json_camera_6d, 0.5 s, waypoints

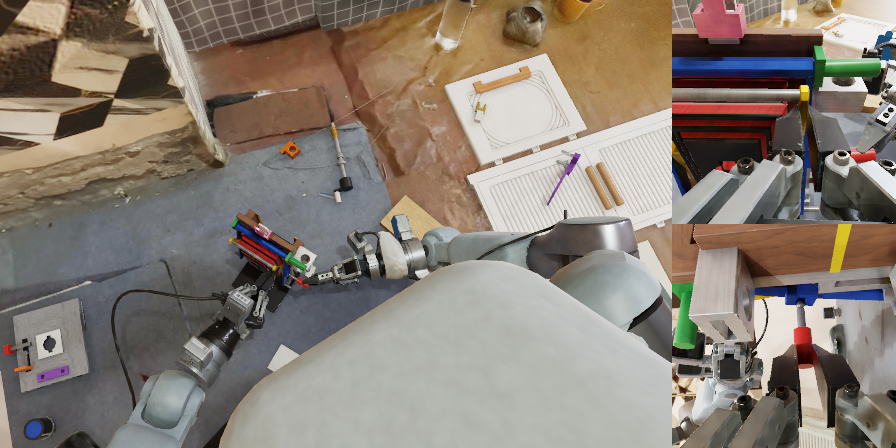R -59 119 1051, -97 23 -9, -2 31 95, 11. L -118 90 998, 52 -68 52, 84 52 -15, 5. Camera 1202, 0 -29 -96
{"right": {"position": [-0.059, 0.119, 1.051], "rotation": [-0.252, -0.920, 0.301, -0.017, 0.315, 0.949], "gripper": 0.011}, "left": {"position": [-0.118, 0.090, 0.998], "rotation": [0.161, -0.514, -0.843, 0.842, 0.517, -0.155], "gripper": 0.005}}

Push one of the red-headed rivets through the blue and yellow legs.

{"right": {"position": [-0.065, 0.115, 1.052], "rotation": [-0.250, -0.921, 0.300, -0.015, 0.313, 0.950], "gripper": 0.000}, "left": {"position": [-0.118, 0.090, 0.998], "rotation": [0.162, -0.514, -0.842, 0.841, 0.518, -0.155], "gripper": 0.000}}
